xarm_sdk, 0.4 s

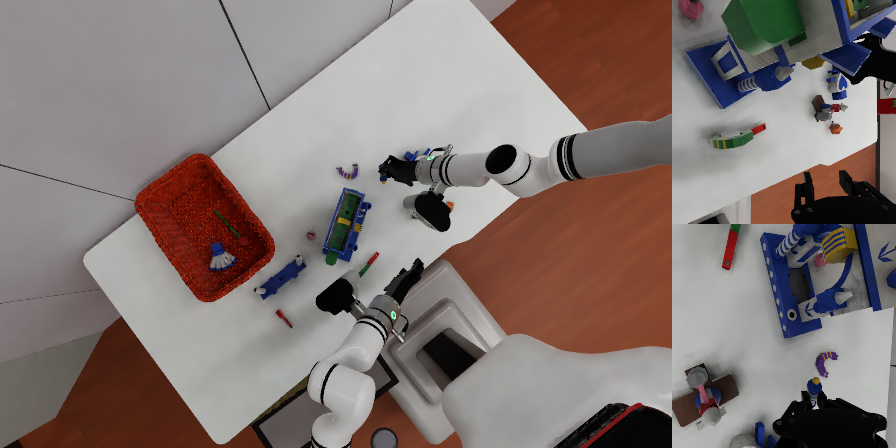R 465 -133 54, 45 24 -86, 81 31 50, 12. L 259 -27 100, 8 -68 -73, 5 -73 68, 39. Camera 381 80 825, 8 -6 -100, -61 -79 0
right.set_servo_cartesian([465.2, -133.2, 54.3, 149.8, -2.9, 112.7])
right.set_gripper_position(163)
left.set_servo_cartesian([259.0, -27.4, 99.9, 137.1, -1.3, 5.2])
left.set_gripper_position(529)

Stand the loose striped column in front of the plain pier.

right.set_servo_cartesian([447.3, -113.7, 52.3, 154.5, -11.4, 97.8])
right.set_gripper_position(7)
left.set_servo_cartesian([259.1, -27.3, 99.9, 137.0, -1.2, 5.2])
left.set_gripper_position(548)
